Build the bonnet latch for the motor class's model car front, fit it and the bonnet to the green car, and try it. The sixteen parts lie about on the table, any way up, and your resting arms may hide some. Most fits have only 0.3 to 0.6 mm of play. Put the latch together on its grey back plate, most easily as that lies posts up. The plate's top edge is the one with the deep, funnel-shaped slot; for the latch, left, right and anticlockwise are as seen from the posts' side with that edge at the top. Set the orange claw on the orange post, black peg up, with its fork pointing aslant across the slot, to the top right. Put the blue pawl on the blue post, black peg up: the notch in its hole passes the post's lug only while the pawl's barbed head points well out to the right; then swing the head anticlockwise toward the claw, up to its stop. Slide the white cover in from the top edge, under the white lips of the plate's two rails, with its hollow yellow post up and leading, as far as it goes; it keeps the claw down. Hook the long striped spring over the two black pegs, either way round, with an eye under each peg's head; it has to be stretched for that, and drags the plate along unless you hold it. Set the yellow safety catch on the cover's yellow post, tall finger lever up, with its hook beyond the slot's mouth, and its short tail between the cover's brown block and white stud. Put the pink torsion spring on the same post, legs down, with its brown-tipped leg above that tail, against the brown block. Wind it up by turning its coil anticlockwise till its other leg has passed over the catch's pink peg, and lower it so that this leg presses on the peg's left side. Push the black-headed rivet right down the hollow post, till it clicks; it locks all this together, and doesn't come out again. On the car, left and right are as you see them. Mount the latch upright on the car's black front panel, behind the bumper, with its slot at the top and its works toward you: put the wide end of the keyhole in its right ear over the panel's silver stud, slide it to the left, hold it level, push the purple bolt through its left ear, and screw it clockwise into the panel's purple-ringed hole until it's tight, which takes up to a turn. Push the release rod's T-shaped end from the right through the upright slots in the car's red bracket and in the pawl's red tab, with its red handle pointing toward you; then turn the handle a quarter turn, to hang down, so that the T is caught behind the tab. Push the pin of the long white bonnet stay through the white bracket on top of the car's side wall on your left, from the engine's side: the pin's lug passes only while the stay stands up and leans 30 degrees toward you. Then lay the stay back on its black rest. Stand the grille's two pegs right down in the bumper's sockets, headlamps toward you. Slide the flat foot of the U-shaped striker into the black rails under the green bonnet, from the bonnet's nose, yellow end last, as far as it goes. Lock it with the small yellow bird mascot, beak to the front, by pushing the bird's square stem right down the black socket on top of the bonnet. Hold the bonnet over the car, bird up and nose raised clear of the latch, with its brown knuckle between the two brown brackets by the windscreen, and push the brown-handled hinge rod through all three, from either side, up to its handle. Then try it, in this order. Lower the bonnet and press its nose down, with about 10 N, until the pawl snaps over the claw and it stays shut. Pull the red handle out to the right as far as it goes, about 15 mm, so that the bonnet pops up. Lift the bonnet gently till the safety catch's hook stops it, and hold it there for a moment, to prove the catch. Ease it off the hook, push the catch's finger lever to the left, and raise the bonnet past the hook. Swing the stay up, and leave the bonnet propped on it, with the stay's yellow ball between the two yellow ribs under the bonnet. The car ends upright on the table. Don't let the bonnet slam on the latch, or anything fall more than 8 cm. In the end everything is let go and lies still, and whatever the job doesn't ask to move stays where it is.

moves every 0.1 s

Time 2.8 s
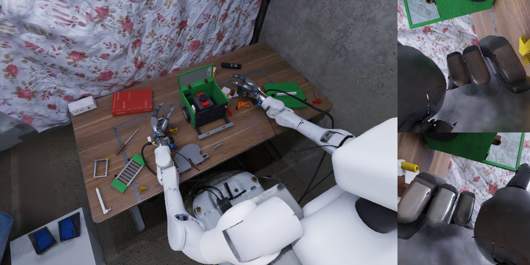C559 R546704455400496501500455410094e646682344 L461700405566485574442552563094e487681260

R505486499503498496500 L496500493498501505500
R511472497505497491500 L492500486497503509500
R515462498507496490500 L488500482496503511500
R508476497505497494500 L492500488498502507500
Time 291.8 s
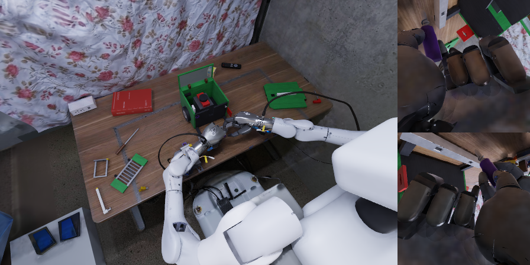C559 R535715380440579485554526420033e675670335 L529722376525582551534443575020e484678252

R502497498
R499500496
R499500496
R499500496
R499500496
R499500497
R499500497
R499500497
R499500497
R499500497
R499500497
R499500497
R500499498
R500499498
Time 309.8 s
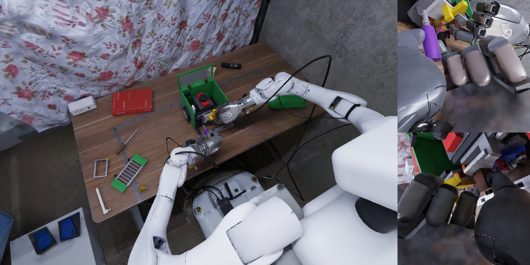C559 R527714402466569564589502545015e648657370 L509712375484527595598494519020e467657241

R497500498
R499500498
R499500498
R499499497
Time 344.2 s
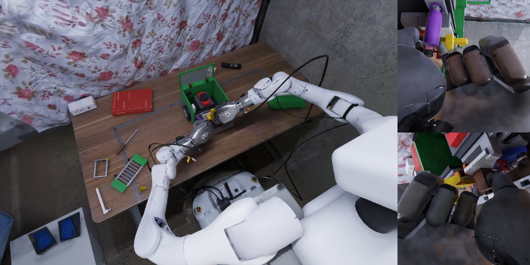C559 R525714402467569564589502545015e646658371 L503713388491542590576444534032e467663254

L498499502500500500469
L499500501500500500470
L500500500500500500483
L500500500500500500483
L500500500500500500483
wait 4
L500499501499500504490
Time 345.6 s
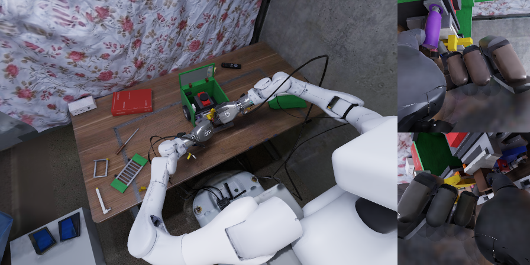C559 R525714402467569564589502545015e646658371 L503713388484547587583458537019e464658254

L498497503494500516490
L498497503494500516490
L498497503494500516490
L498496503497500509490
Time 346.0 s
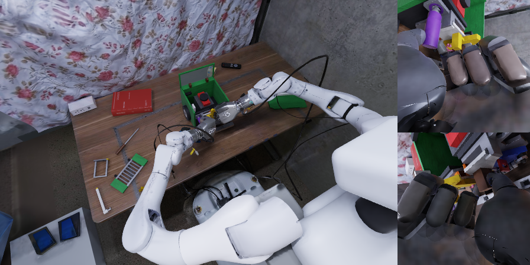C559 R525714402467569564589502545015e646658371 L503713388473551582590482540019e461654258

L498496503500500503490
L498497502
L498497502
L498497502
L498497502
L498497502
L498497502
L498497502
L498498502
L498498502
L498498502
L498499502
L498499502
L499499501
L499499501
L498499501
L498499501
L499499501
L499499501
L498499501
R499500500 L499498500
R498500500 L499497498
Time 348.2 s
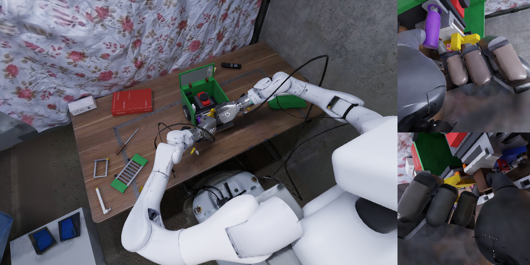C559 R525714402467569564589502545015e646658371 L503712388473550582590484540019e461653258

R498500499 L499497499
R497500499
R498500499 L499501500497500505490
R498500500 L499501500495500509490
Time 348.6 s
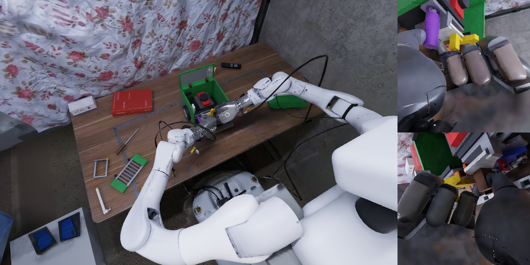C559 R525714401467569564589502545015e646658371 L503712388470550581591489540018e460652259

L500501501495500511490
L500501502495500511490
L500502502495500511490
L499502502495500511490
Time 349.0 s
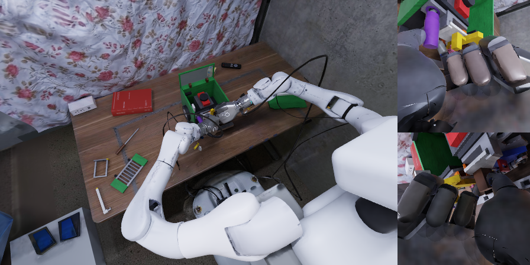C559 R525714402467569564589502545015e645658371 L503712389463551578591505540018e460652265

L500502501495500511490
L500502501497500507490
hold
hold
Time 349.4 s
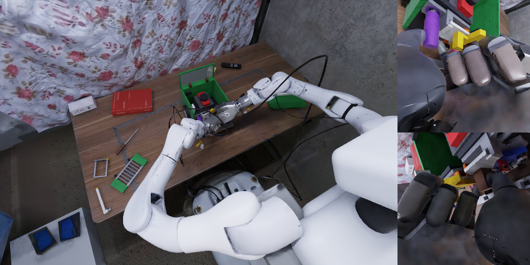C559 R525714402467569564589502545015e645658371 L502712389459550576591514540018e460652270

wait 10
R500500500500501500514
hold
R500499500500500500513
R505504499500499498506 L501502500
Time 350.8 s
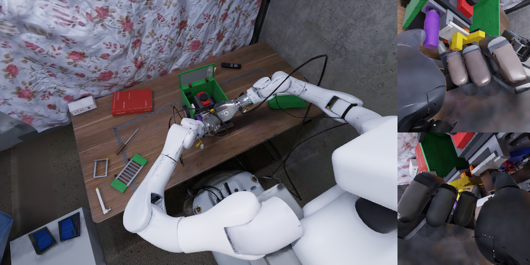C559 R523712402466568565590503544026e645658371 L502712389459550576591514540018e460652270

R506507498 L501502500
R507509498
R513500488499500497500
R518490479499500497500
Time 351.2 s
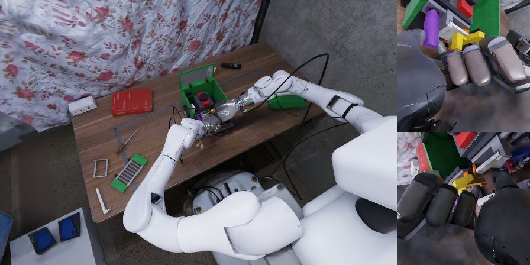C559 R524709401467568566590503543028e647657371 L502712389459550576591514540018e460652270

R527489483495505498500 L501502500
R532491486491509500500 L501502500
R539500500490514500500 L501502500
R543506511489516499500 L501502500
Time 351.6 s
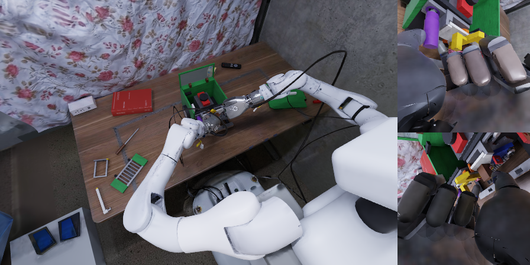C559 R534702399473574561595511529028e657656367 L502712389459550576591514540018e460652270

R543507511489516499500 L501502500
R543507511489517499500 L501502500
R543508510488516498500 L501502500
R542508510488516498500 L501502500
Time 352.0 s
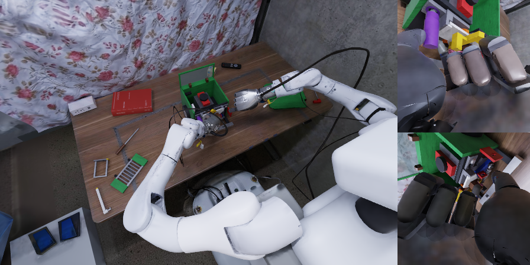C559 R548699404484583553599517503028e669652361 L502712389459550576591514540018e460652270

R542507511489516499500 L501502500
R542507509489516499500 L501502500
R543507508489516498500 L501502500
R542507507488516498500 L501502500
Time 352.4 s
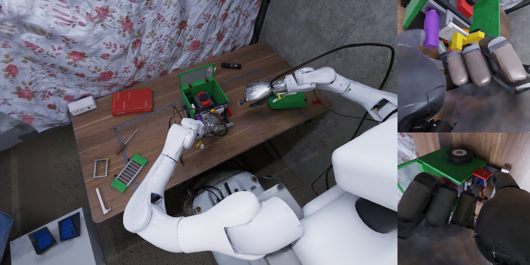C559 R561697409492590542595519477028e678645355 L502712389459550576591514540018e460652270

R542507507488515498500 L501502500
R542507508488515499500e514504478 L501502500
R542507508488516499500e511516476 L501502500
R539505506488516500500
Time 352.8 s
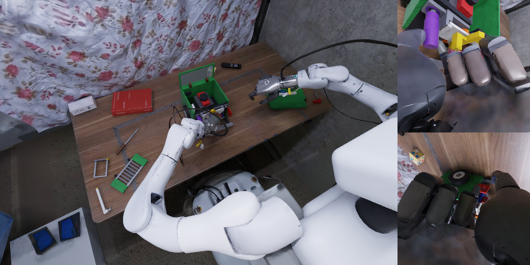C559 R575695414498596528587515453028e684645348 L502712389459550576591514540018e460652270

R539503507488516500500 L501502500
R539504507488516500500 L501502500
R536504507489514500500e505510484 L501502500
R530504504490511500500e503509488 L501502500
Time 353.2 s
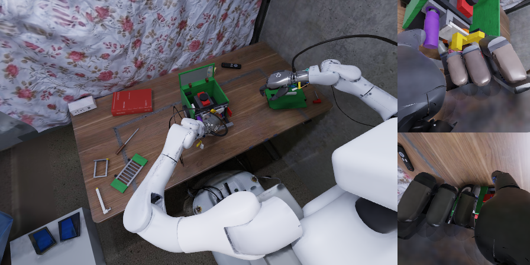C559 R588694419500599513573509433028e687648342 L502712389459550576591514540018e460652270

R524503503492509500500 L501502500
R515505500496504499500 L501502500
R513506498496503498500 L501502500
R513506497495504498500 L501502500
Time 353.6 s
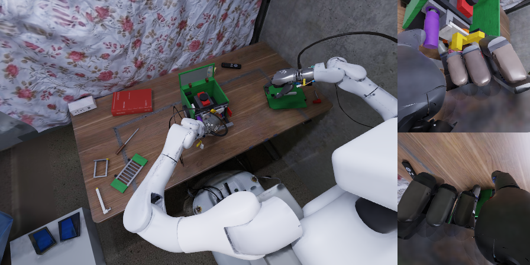C559 R593693421500600508567506426028e688649339 L502712389459550576591514540018e460652270

R513506499496504499500 L501502500
R511506498496502499500 L501502500
R510506497496502499500 L501502500
R510506497496502499500 L501502500
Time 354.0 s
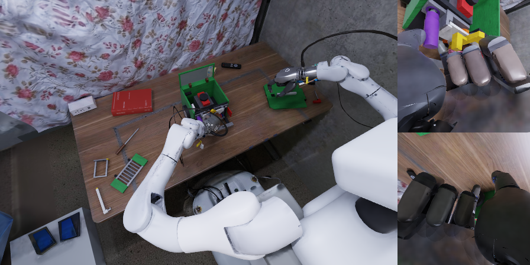C559 R597692422499600503562503421028e688649338 L502712389459550576591514540018e460652270

R509506497496502499500 L501502500
R509506497497502498500 L501502500
R506506496 L501502500
R503507494 L501502500
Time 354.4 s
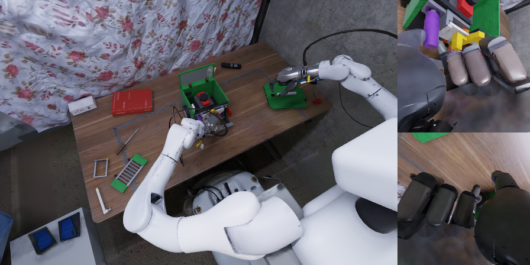C559 R599692423499600501559502419028e688650338 L502712389459550576591514540018e460652270

R502507493 L501502500
R502507494
R502507494
R502507494499498498500
R502507494
R502507494
R502507494
R502507494
R502505496
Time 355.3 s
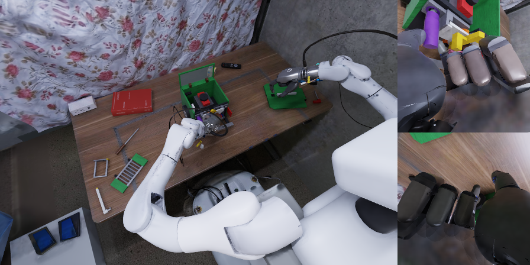C559 R599693422499600501559501420028e688650337 L502712389459550576591514540018e460652270

R501504497
R500502498
R500502498
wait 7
L500502501498500504490
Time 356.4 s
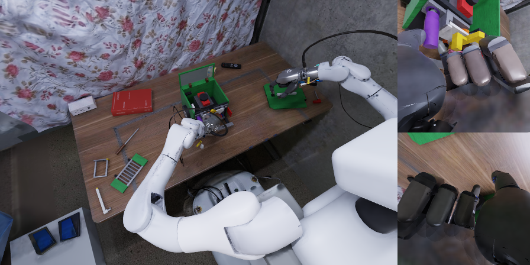C559 R600694422500600500560500420028e688649337 L502712389458550576590515540018e460652271

L499503503496500508490
L499503504495500511490
L499502504495500513490
L498502505495500514490
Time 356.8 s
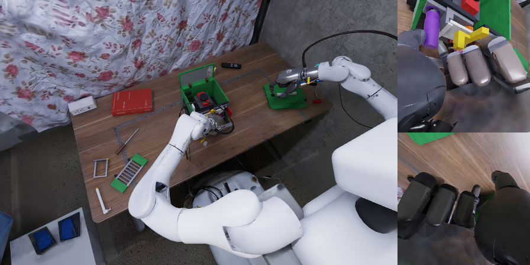C559 R600694422500600500560500420028e688649337 L502712389451549572587532538018e462652280

L498502505495500514490
L498502504498500508490e503494519
L498502504e498493506
L498502502
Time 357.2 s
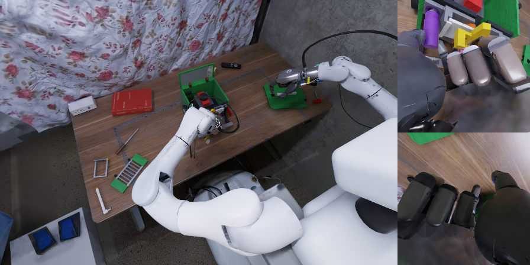C559 R600694422500600500560500420028e688649337 L502712390447547571584541536018e464651286

L498502502
L498502502
L498502502
L498502502
L498502502
L498502502
L498502502
L498502502
L498502502
L498502502
L499501502500499500514
L499501501
L499501501500500500515
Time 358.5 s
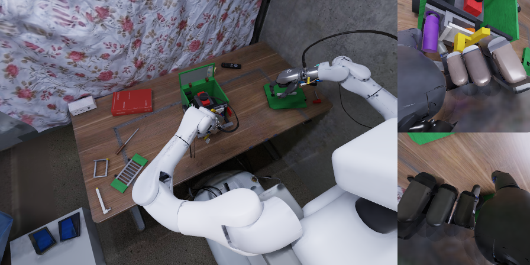C559 R600694422500600500560500420028e688649337 L501712391446545571583541537027e464650287

L503502496499501499506e494489501
L503504495e494490500
L500505495
L502505494504501486500
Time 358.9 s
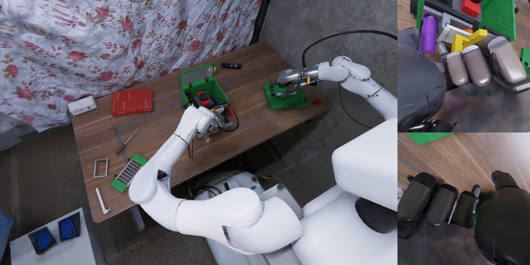C559 R600694422500600500560500420028e688649337 L503710392449546573586536538030e462648284

L502504493511501471500
L495508488513500467500
L496509487512500466500
L500508488512501465500
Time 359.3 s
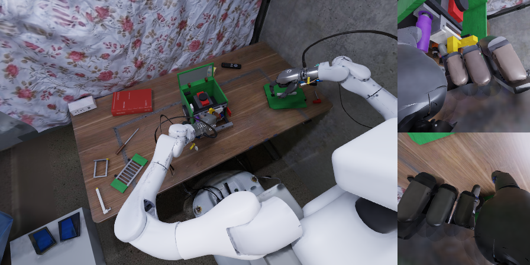C559 R600694422500600500560500420028e688649337 L500710391471548583591488539033e458648262

L504507490513501463500
L508508489510500469500
L503504491508499478500
L500502491508499481500
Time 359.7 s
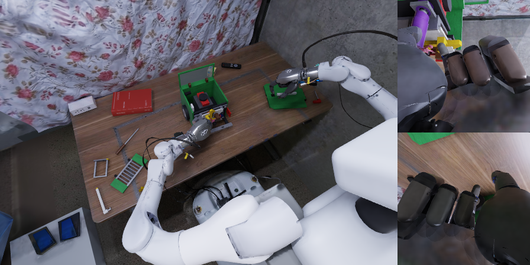C559 R600694422500600500560500420028e688649337 L501709389489542590580451533032e461654256

L500507488507499481500
L501509490502499489500
L502508495499500496500
L503503497
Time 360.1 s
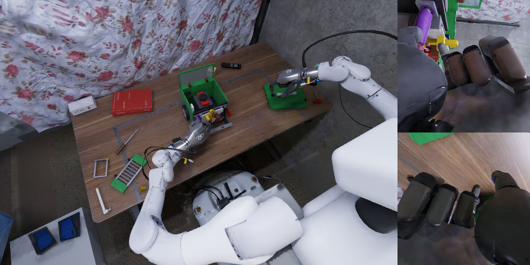C559 R600694422500600500560500420028e688649337 L500710387494537593571437531032e465659255

L503503497
L504503497
L504503497
L504503497
L504503497
L504503497
L503503498
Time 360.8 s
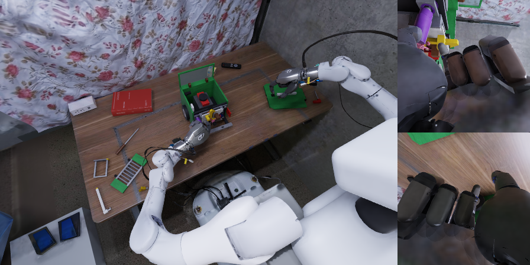C559 R600694422500600500560500420028e688649337 L501710386494538592571436530032e465660255

L502502498
L501502499
L501502499
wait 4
L499504500
L498506501
L498507503499500499500
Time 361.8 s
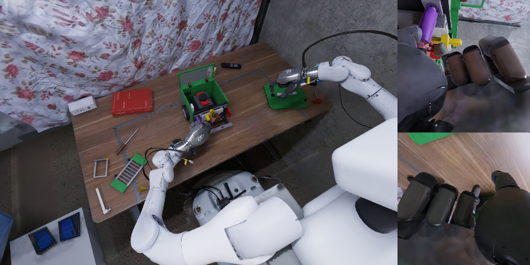C559 R600694422500600500560500420028e688649337 L501712386495538592570436531032e465660256

L498505504
L498502503
hold
L499499500500501500467
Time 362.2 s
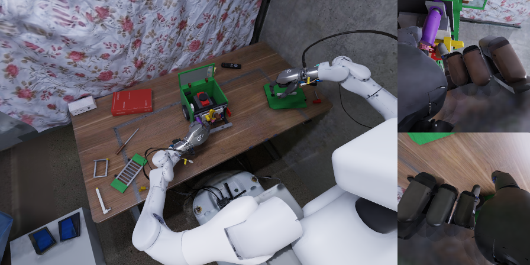C559 R600694422500600500560500420028e688649337 L500714387495539592570436531032e466661257

L500499500500501500467
hold
hold
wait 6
L501499497500500500514
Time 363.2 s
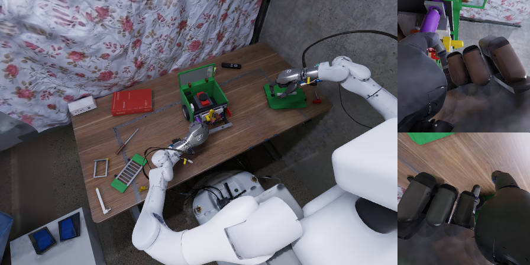C559 R600694422500600500560500420028e688649337 L501713387496539592570435530001e466661257

L502497494500500500508
L502499491503497500519
L501501491506495500516
L502506491510491499515
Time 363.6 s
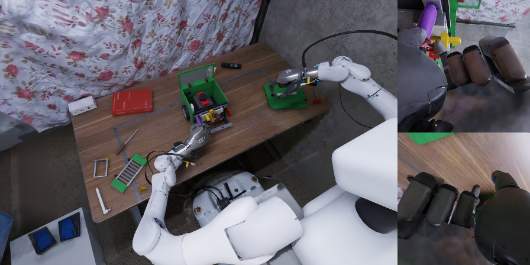C559 R600694422500600500560500420028e688649337 L501712385491532594568433530022e468663254

L500507495514488498509
L501510495515487498512
L500510496516487498509
L500507498509492499505e517517505
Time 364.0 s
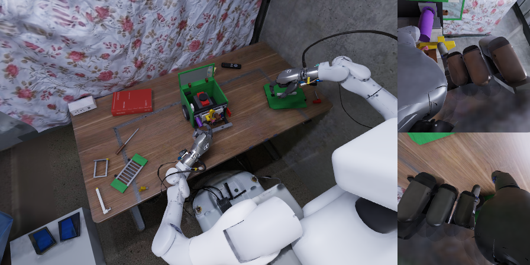C559 R600694422500600500560500420028e688649337 L502715384475512596562426525035e478673252

L499506498e502502503
L497500500
L498500499
L498501499
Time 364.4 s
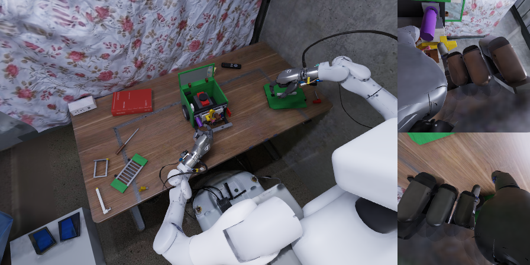C559 R600694422500600500560500420028e688649337 L502715384474512596561425526035e478674253

L498500499
hold
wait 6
L499501504
L499501507
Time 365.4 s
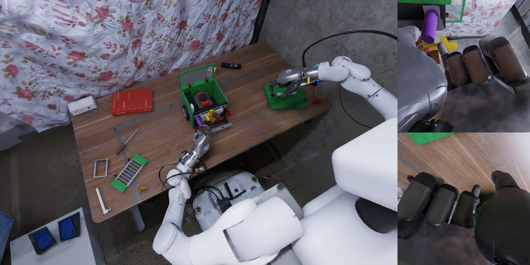C559 R600694422500600500560500420028e688649337 L501715384474512596562426526035e478674254

L499500509
L500500507
L500501507
L500501508500501500500e498499512
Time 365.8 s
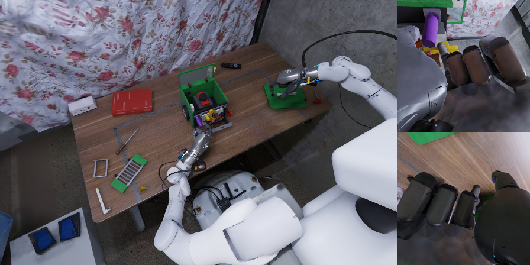C559 R600694422500600500560500420028e688649337 L500716387474512596562426526036e479675256

L500501508e497498512
L500500505
hold
L501500500500501500463
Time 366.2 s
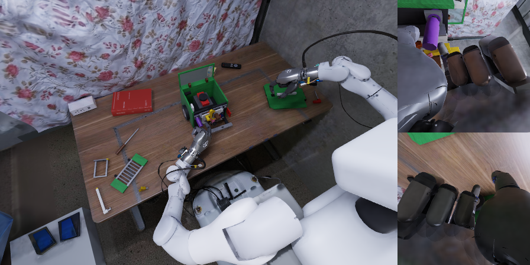C559 R600694422500600500560500420028e688649337 L500716388475512596562426525028e478674258

L501500500500501499463
L500500501500500499482
L500500501500500500482
L500500501500500500482
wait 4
L500498501
L500495500
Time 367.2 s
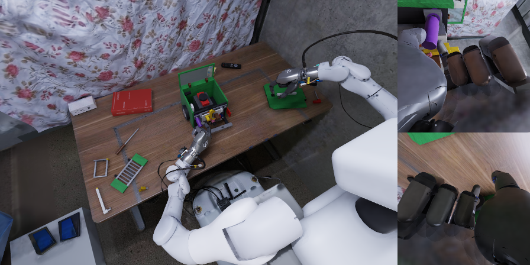C559 R600694422500600500560500420028e688649337 L500716388475512596562426525020e478674258

L500493499
L500492498
L500491498
L500490499
